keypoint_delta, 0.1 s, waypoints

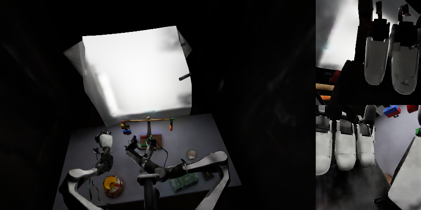R -117 851 484, 13 48 86, 99 0 -16, 66, tips 41 113 69, 43 20 77, 27 72 3, 40 72 -13, 54 69 -27. L -439 1076 609, -35 71 62, 3 -65 76, 52, tips 29 -102 69, 26 -24 72, 28 -67 7, 43 -64 -4, 59 -60 -15. Camera 1175, -2 76 65, 100 3 0

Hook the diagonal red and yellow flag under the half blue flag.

R500500499496499502505499500t500499500i500502500 L514506498511500498493476530t500500500
